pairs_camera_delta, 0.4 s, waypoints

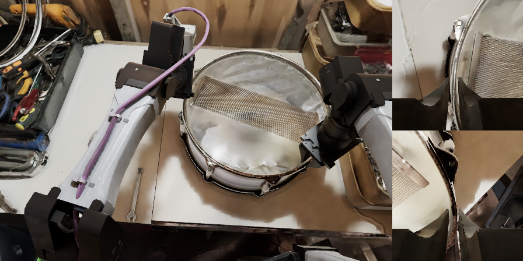R 253 68 571, 21 40 89, 52 73 -44, 12. L -25 -112 656, 26 -27 93, 96 16 -22, 11. Camera 703, 0 -43 -90

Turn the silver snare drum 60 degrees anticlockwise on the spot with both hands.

R: position x=+2 y=-1 z=-1 rotation rx=+0.7 ry=-1.3 rz=-1.6 grip=-12 | L: position x=-3 y=+4 z=-2 rotation rx=-0.2 ry=-0.9 rz=-0.7 grip=-11
